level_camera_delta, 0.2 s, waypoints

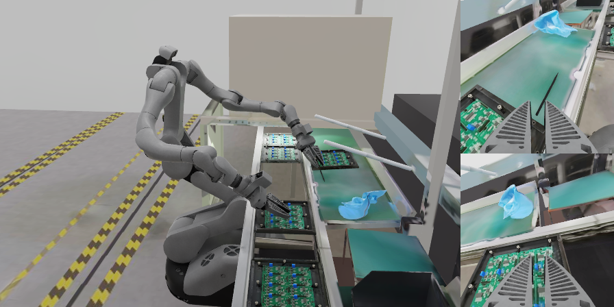R 221 765 1415, 80 59 8, -10 26 -96, 22. L 458 765 1942, 42 64 -65, -89 18 -41, 26. Base. Camera 809, 0 34 94, 100 0 0

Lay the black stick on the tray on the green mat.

R488502480500500500501 L502500492501504500502 B500500500
